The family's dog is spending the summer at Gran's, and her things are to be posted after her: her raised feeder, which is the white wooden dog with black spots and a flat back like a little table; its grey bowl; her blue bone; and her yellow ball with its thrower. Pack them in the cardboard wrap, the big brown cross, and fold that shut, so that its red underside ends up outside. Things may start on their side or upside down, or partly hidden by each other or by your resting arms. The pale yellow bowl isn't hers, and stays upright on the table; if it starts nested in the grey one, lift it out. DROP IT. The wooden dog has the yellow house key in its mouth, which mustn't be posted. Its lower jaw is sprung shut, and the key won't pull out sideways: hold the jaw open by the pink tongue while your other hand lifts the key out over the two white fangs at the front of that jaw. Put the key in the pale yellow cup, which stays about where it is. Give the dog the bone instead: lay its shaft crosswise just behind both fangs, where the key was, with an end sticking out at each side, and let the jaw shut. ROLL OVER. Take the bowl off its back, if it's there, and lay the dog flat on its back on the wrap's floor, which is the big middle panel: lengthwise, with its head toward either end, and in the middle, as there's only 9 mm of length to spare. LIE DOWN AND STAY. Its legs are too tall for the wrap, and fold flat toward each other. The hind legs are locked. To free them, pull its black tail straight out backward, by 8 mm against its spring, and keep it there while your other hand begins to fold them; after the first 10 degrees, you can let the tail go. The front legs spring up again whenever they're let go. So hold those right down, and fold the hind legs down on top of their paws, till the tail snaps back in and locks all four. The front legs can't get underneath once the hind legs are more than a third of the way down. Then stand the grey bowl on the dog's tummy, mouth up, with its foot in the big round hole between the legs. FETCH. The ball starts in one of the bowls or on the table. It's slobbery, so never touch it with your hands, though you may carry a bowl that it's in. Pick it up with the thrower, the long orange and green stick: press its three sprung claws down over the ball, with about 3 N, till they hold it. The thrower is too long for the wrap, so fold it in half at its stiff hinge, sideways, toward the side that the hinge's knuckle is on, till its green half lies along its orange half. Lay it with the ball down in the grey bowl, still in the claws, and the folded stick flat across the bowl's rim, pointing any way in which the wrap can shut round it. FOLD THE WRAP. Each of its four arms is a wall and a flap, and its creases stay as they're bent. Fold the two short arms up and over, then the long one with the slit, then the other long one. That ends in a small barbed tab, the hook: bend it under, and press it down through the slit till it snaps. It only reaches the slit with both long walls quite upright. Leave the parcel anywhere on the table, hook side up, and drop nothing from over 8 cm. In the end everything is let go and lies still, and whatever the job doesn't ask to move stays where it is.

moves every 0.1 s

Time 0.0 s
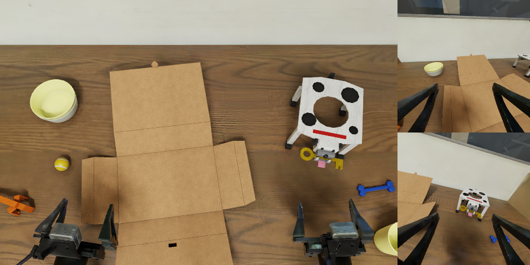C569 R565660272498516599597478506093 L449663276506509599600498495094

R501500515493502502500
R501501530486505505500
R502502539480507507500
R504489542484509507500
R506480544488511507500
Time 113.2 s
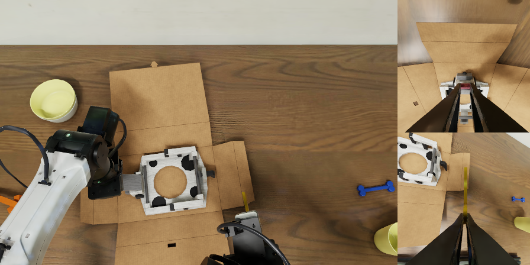C569 R530668258514584553594472519006 L454690291501600494484506599018

R524469510501494486494 L500498502
R525471509500493486494 L500498502
R525472509498493486494 L500498502
R526473509496493485494 L500499502
R525474509495492486494 L500499502
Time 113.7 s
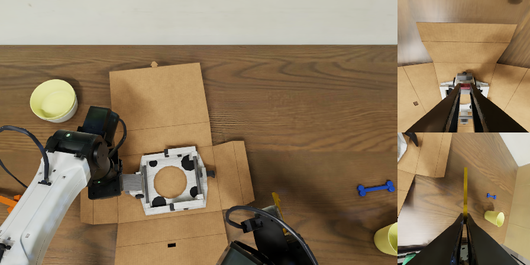C569 R546664258535582545581449528006 L454690291501600494484506599018

R525475509494492486494 L500498501
R527475509492492486494 L500499501
R527476509491492486494 L500499502
R528477509490491487494 L500499501
R528478509489490487494 L500499501
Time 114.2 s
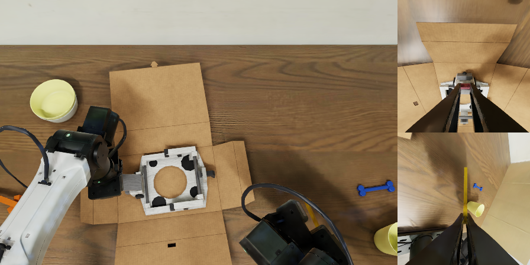C569 R562661257554578531565438543006 L454690291501600494484506599018

R529479509488490488494 L500499501
R530479509486490488494
R530479509485490488494 L500498501
R531480509484489488494
R531481509483489489494 L500499501
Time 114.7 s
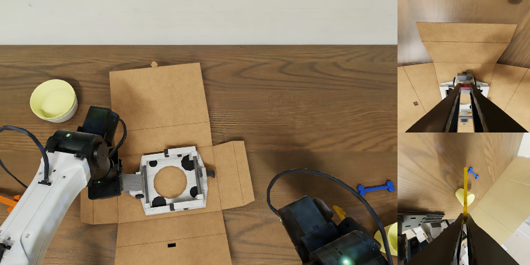C569 R576659256565574517553440560006 L454690291501600494484506599018

R532482510482489489494 L500499501
R532483511481489490494
R533483512481489491494 L500499501
R533484513480489492494 L500499501
R534484513480490493494
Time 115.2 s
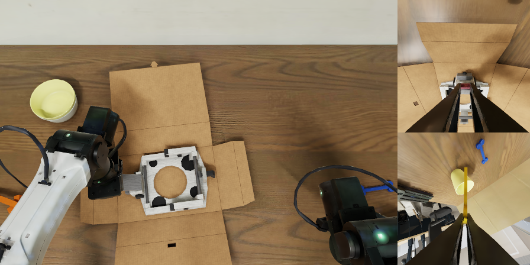C569 R593658254574567496541459581006 L454690291501600494484506599018

R534484513479490494494
R535484513479490494494
R524485514487491496494
R522485513488492497494
R522485513489494497494
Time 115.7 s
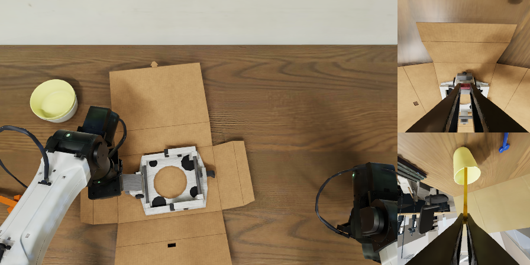C569 R604658253577561483534483592006 L454690291501600494484506599018

R523486514490495497494
R516487514495495498494
R514486514497495498494
R514486515498496498494
R515487515498497498494
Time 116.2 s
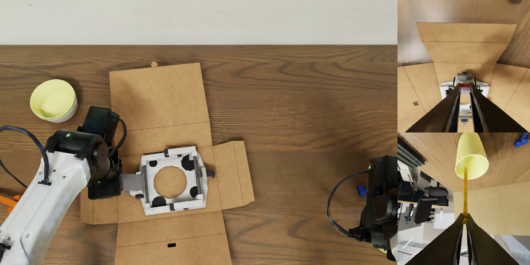C569 R609658253578558477531496595006 L454690291501600494484506599018

R514487514499497498494
R513487514499498498494
R513487514500498498494
R513487515500498498494
R511487514502498498494
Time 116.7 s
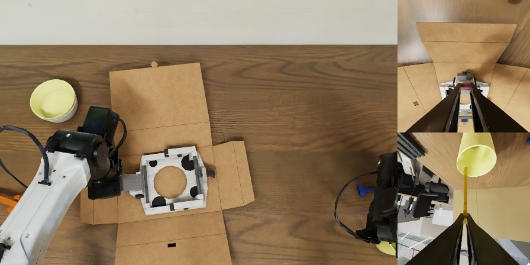C569 R613659253578556472530505595006 L454690291501600494484506599018

R508486515504498498494
R506487514505498498494
R505487514506499498494
R505487514506499497494
R505487514507499497494
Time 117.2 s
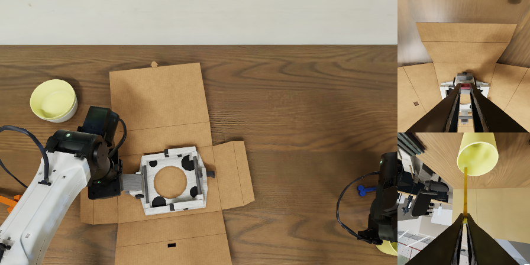C569 R614658253579555472529507595006 L454690291501600494485506599018

R505487514507499498494
R504488514507500498494
R504488514507500498494
R504488514507500498494
R504488514507500498494
R504487514507500498494
R504487514507500498494
R504487514507500498494
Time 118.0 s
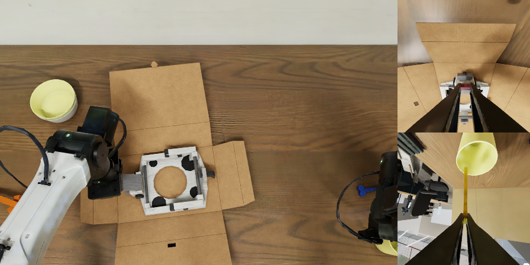C569 R614658253579555472528507596006 L454690291501600494485506599018

R504488514507500498494
R504488514507500498494
R504488514507500498494
R504488514508500498494
R504488514508500498494
R504488513507500498494
R504488513507500498494
R504488513507500498494
R502490513507500498494
R500492513507500498494
R498494514507500498494
R497497514507500498494
R497509514507500498494
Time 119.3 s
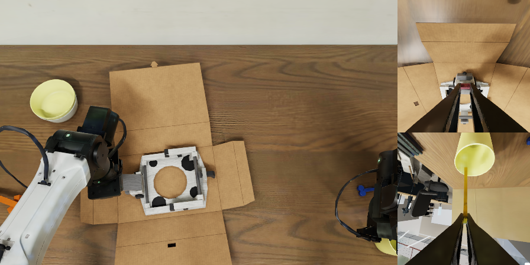C569 R613659254579555473529506596006 L454690291501600494485506599018

R499521512506500498494
R500530510505500499494
R500529509504500499494
R500520509504499499494
R500515510504499499494
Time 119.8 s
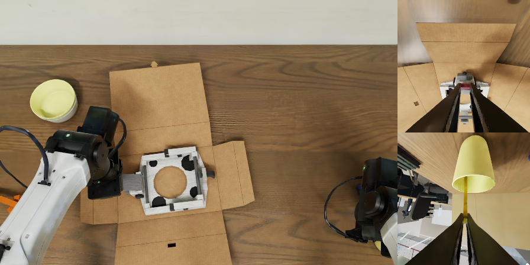C569 R613670254579555473529505595006 L454690291501600494485506599018

R500512511504499499494
R500512511504499499494
R500510511504499499494
R500504510504499499494
R500503511504499499494
